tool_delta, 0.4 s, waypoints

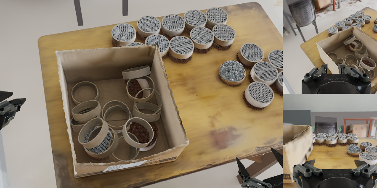R 335 707 254, -25 28 93, 96 -1 27, 101. L -212 490 276, 20 73 65, 92 9 -38, 29. Camera 870, 5 86 51, 100 -6 0

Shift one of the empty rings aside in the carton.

L487602610494482518499
